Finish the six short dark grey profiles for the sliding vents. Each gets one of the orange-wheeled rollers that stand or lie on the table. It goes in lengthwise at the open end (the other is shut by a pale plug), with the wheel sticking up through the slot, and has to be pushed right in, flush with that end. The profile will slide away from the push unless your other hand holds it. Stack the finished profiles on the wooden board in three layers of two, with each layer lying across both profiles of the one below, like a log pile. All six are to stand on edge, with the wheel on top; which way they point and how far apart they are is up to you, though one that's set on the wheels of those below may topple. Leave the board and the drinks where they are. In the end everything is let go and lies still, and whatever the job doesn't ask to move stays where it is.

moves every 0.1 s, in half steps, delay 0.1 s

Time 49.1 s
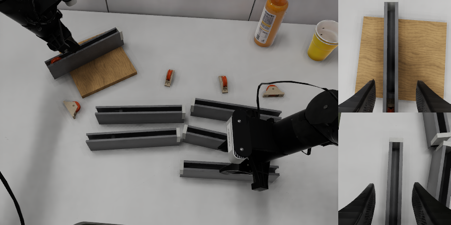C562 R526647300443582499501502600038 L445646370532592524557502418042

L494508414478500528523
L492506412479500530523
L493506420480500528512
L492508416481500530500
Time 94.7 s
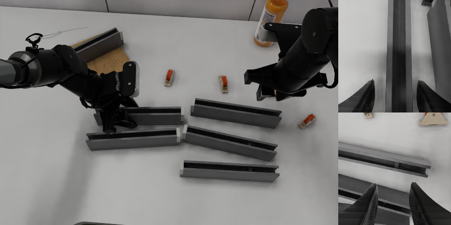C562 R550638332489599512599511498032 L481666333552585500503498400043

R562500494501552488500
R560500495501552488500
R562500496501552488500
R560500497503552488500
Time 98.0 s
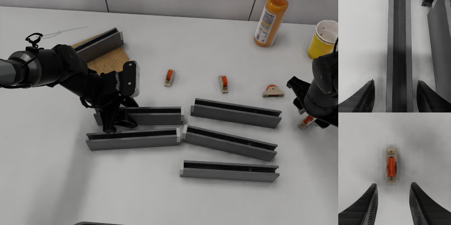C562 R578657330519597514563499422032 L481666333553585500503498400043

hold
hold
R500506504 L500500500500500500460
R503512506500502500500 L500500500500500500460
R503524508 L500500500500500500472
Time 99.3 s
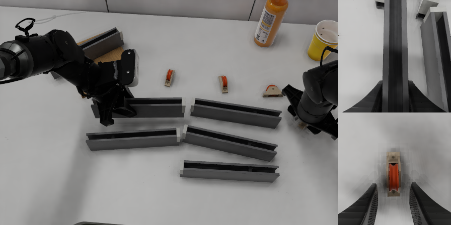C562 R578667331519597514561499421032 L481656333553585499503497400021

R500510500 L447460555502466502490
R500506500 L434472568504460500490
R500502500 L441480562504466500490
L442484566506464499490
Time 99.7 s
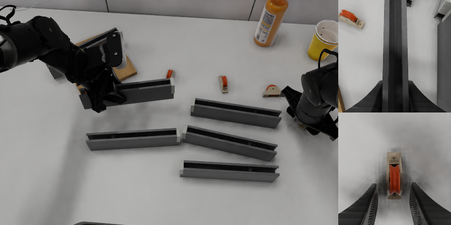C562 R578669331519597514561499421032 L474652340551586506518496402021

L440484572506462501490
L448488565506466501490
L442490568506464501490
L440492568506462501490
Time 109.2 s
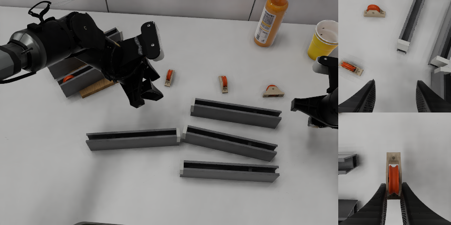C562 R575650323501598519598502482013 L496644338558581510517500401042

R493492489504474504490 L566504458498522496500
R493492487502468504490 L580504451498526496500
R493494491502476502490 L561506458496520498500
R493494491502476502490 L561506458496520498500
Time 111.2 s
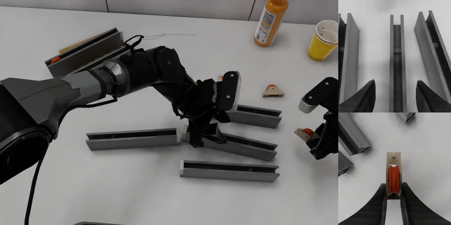C562 R572650310480598509573508568013 L530652317562577485477499403042

R488502475499460506490 L502510496
R488504479498468504490 L502510496
R490508483498480504490 L502510496
R491514485498488504490 L502510496
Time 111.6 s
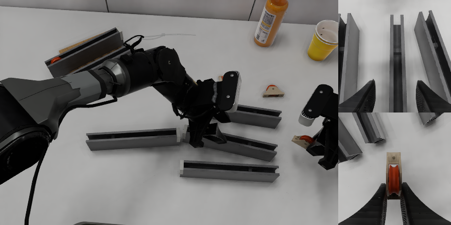C562 R571650308478597505557509582013 L530653317562577485477499403042

R491516489498492504490 L502508496
R493512493498496504490 L502506496
R494506497
R496504498
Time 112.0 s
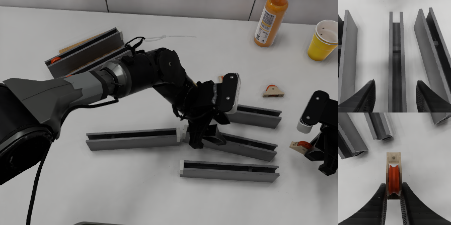C562 R570651306477597503553510584013 L530654317561577484477498403042

R496502498
R496502498
R494502499
R494502499
R494502499
R496502498
R494502499
R496502498
R496502498
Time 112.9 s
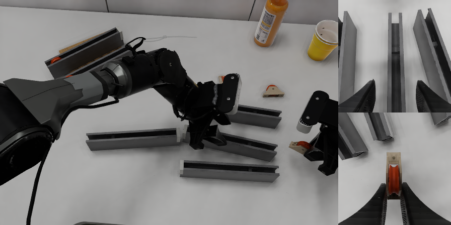C562 R570652306476597503553511584013 L530654317561577484476498403042

R498500498
R498500498
R498500498
R498500498
R498500498
R498500498
hold
R494528499 L500506500
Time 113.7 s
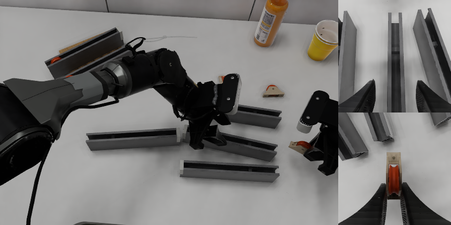C562 R570652306475597503553511584013 L530654317561577484476498403042

R490550501 L498512500
R488554503 L498512500
R492534505 L498524500
R494514505 L498530502500498500500
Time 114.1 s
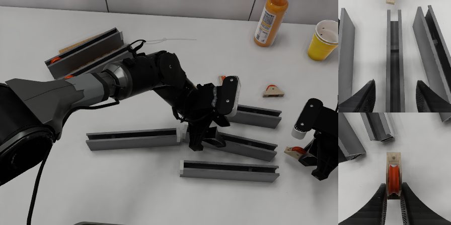C562 R569658306475597503554512583013 L530656316561577484476498403042

R494502505 L498528502
R494500503 L498526502
R494500501 L500522504
R494500501 L500520504
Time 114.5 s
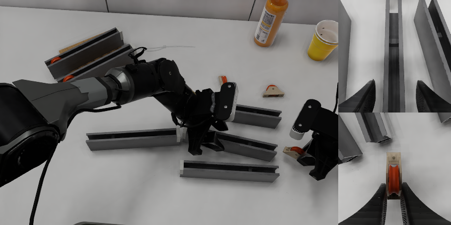C562 R569659306475597504554511583013 L530660316561577484477498403042

R494500501 L498518502
R496500500 L498514502
R496500500 L498514502
R496500500 L498516504
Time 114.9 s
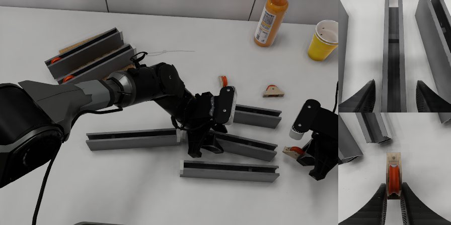C562 R569659306475597503554511583013 L530663316561577484477498403042

L498512504
L498508504
L498502504
L498500504
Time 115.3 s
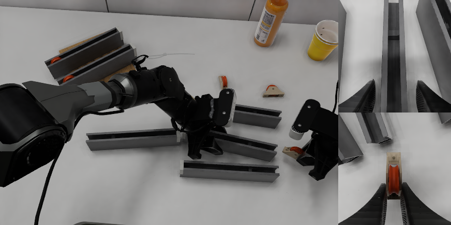C562 R569659306475597503554511584013 L530665316561577484477498403042

L498500504
L498498504
L498498504
L498498504
L498498504
L498498504
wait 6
L500498500500500500460
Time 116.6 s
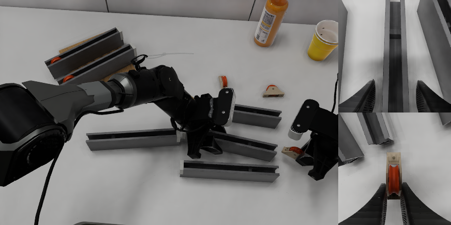C562 R569659306475597503553511584013 L530665316561577484477498403042

L500500500500500500460
L500500500500500500473
L500500500500500500480
L500500500500500500480
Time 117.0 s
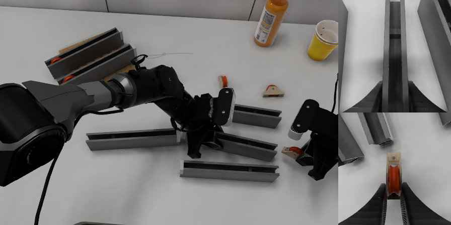C562 R569659306475597503553511584013 L530665317561577484477498403021

L500500500500500500480
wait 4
R496500500
R490500501498502500490
R486500499
R484500499
R488500501500496500490
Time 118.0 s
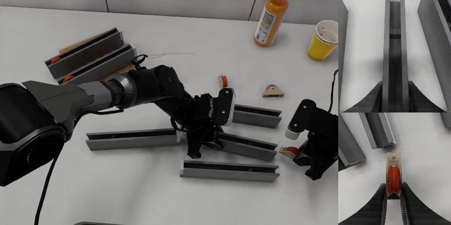C562 R567659306475597503554512584013 L530665317561577484477498403021

R490500501502490500490
R490500499504480500490
R488500499506472499490
R488500499506472499490
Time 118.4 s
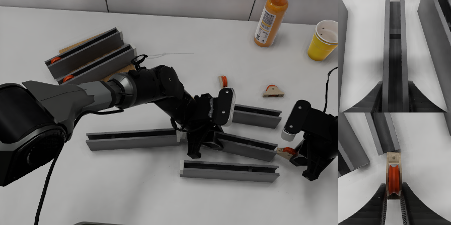C562 R565659306475597502549511587013 L530665317561577484477498403021

R488500499506476499490
R492500503504480500490
R494500505504482500490
R497502508506478501490
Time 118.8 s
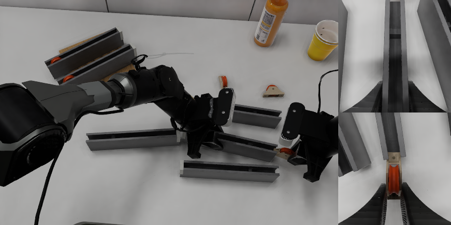C562 R564660306476597502538507592013 L530665316561577484477498403021

R497502514508476501490
R499500512506480501490
R499500512506484499490
R501498512506486499490
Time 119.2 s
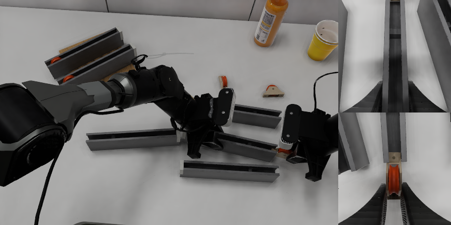C562 R564660307475597502528505596013 L530665316561577484477498403021

R501498512504490500490
R501496510504494500490
R501498508
R501502508
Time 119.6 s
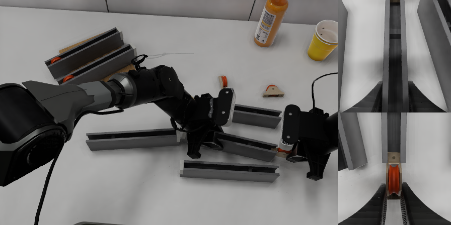C562 R564661308475597502524504597013 L530665316561577484477498403021

R499506508
R497512506
R497510506
R494510505
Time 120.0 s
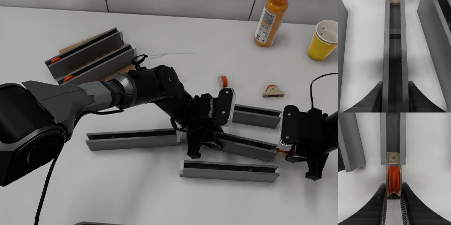C562 R564662308475597502523504597014 L530665317561577484477498403021

R490508503
R486506503
R482506504
R484506503
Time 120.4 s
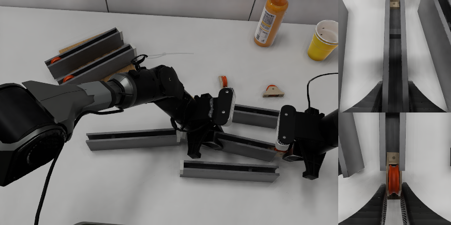C562 R562662309475597503523503597014 L530665317561577484477498403021

R482504504
R482504504
R484504503
R486504503
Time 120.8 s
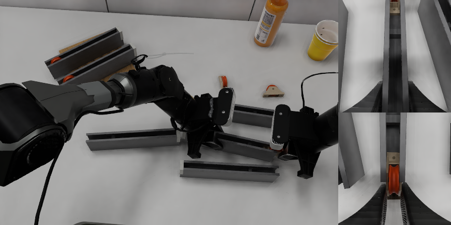C562 R560662309475597503522503597014 L530665317561577484477498403021

R488504503
R492504503
R494504503
R494504503
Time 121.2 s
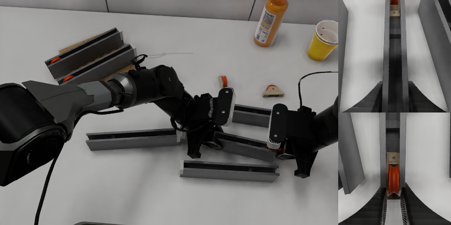C562 R559662310475597503523503597014 L529665317561577484477498403021

R494504503
R494504501
R496504500
R496504500
R496504500
R496504500498498500515
R496504500498498500515
R496504500498498500512
R498498504
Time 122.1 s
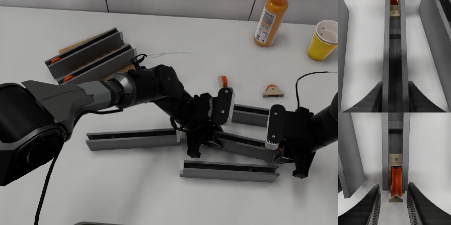C562 R558663309475597502522504597027 L529665317561577484477498403021

R501494506
R503496506
R510496503
R518498500
R534500495
R547504492
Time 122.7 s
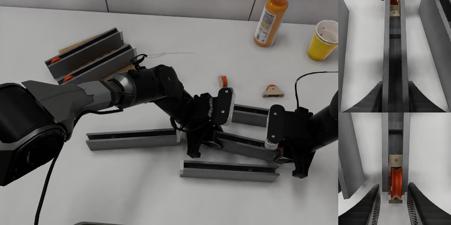C562 R559664310475597502522504597027 L529665317561577484477498403021

R545504488
R539504488502502502500
R523502490
R513500493
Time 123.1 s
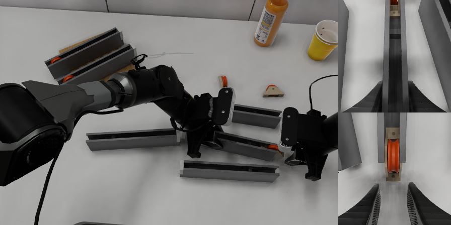C562 R565664309475597502522504597027 L529665317561577485477499403021

R506498495
R506496495
R506496495500500500480
R506496497500500500480
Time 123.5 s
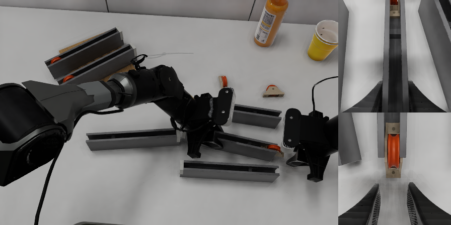C562 R565665308474597503523503597022 L529665317561577485477499403021

R506496497500500500491
R506496495
R506496495
R506496497
R500496498
R496496498
R486496501
R476496504
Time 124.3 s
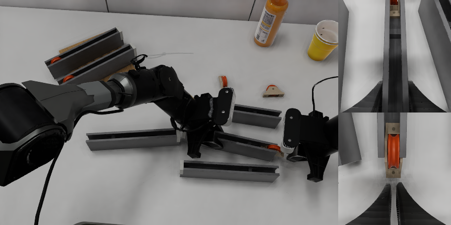C562 R565665308474597503523503597005 L530665317561577485477499403021

R470496507
R469494511
R469494513
R469496515
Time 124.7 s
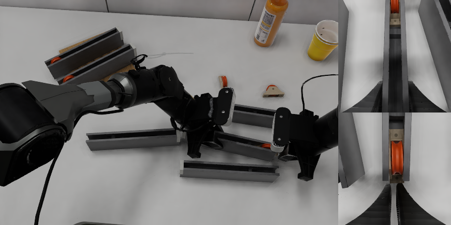C562 R561664309474597502522504597005 L529665317561577485477499403021

R465496513
R457494514 L502500496
R461494512 L504500496
R463494511 L505500493
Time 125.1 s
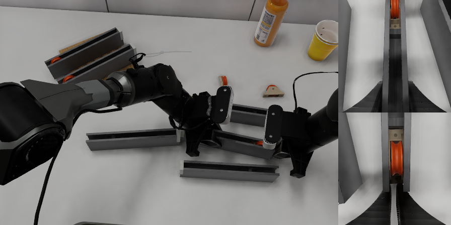C562 R558665310476597502523504597005 L529665318561577485478498402021

R466492507 L507500491
R468492505 L509500489
R468492505 L511500489
R470492505 L509500489
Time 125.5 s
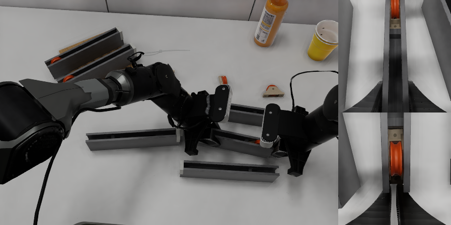C562 R557665311477597502524503597005 L528665318561578485478498402021

R482494502 L511500489
R492494499 L511500489
R500494496 L511500489
R500494496 L509500489
R506494495 L509500489
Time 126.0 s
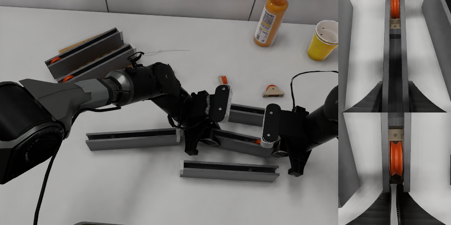C562 R558665311476597503523503597005 L528665318561578485478498402021

R509494493 L509500489
R511494493 L507500491
R513494491 L503500492
R515494491 L502500496
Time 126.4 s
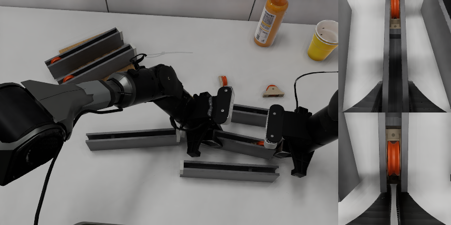C562 R559665311475597503523503597005 L529665317561578485478499402021

R515492491
R511492491
R507492491 L496500502
R505494491 L496500504
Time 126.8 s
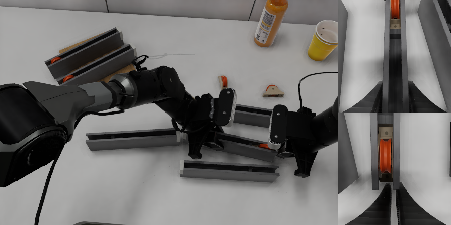C562 R560665311475597503523503597005 L530665316561577485477499403021

R503494492 L496500504
R503494492 L496500504
R503494492 L496500504
R503494492 L496498504
R503494492 L496500504
R503494492 L496500502
R501496494 L496500502
L496500502
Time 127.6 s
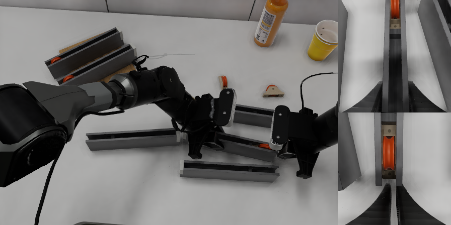C562 R561664310474597503523503597005 L530665316561577485477499403021

L496500504
L496500504
L496500502
L496500502
L496500502
L496500502
L496500502
L496500502
L496500504
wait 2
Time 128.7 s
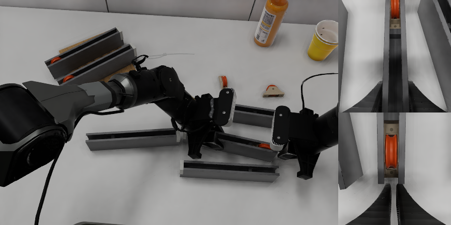C562 R561664309474597503523503597005 L530665316561577484477498403021

hold
R516490497 L500484502
R534480493 L500468500
R540458476 L500434500
R541440462 L502400504
R523444442 L505388508
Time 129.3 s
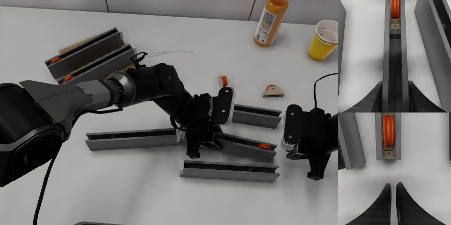C562 R565659308473596504524503597005 L529662316560578483477496403021

R507458425 L503394510506496495490
R494472414 L501408508504494498490
R495484440 L501436506504494498490
R497484440 L495452510504488498490
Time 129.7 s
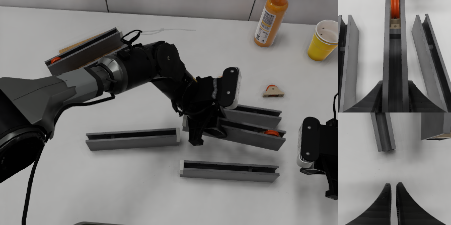C562 R566652296473596503523503597005 L529649317561578484478497402021

R496482434 L487462517504482498490
R495480418 L482466524504476498490
R496486438 L486472523504480498490
R497488446 L479478534506470497490
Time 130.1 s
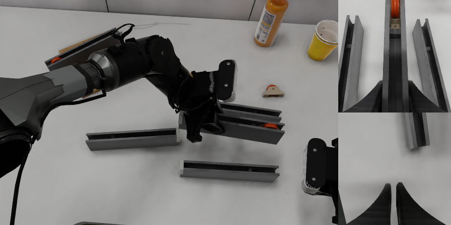C562 R565648285473596504523503597005 L527645317561578487485495401021

R497488450 L470480543506460497490
R501492462 L460482550506450497490
R502496480 L459480554508448497490
R503500494 L457480556508446497490
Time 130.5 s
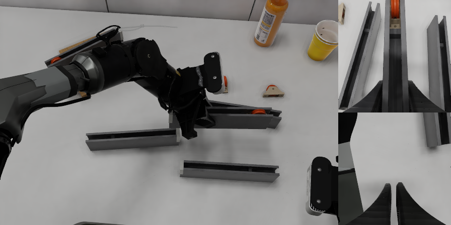C562 R564646278473596504522502597005 L521645322561579499505495400021

R504502498 L457478558508446497490
R504502500 L457478556508446497490
R504502500 L455478556510446497490
R504502500 L455478556510446497490
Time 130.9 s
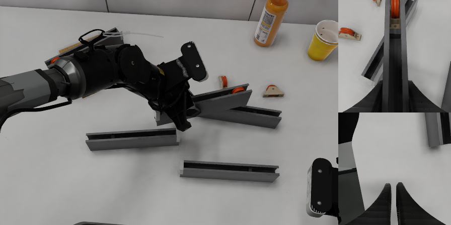C562 R564646278473596504522503597005 L513645328557580516532496405021

R504502500 L455476558510446495490
R504502500 L455474558510446495490
L455472558512446495490
L455472558512448495490
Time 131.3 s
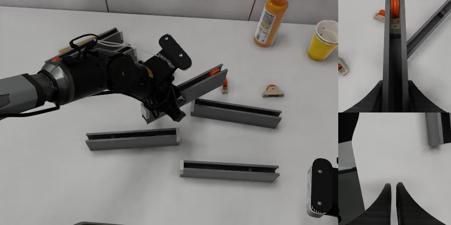C562 R564646278474596503522503597005 L505645335548582531558497419021

L457472558512448495490
L457470558512450495490
L459470556511450493490
L459468556513450493490
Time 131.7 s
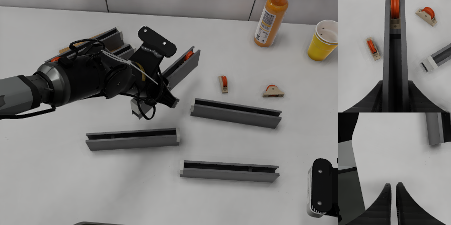C562 R564646277474597503523503597005 L496646342534583545579500439021

L458470552511450493490
L458470552510450495490
L460472552510452495490
L460474552510452495490
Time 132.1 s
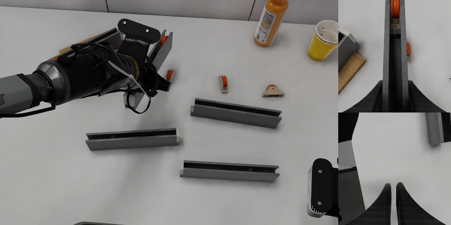C562 R564646277474597503523503597005 L488644349519582555593502464021

L460478552510452497490
L458480552508452497490
L458480550508454497490
L458480550508454497490
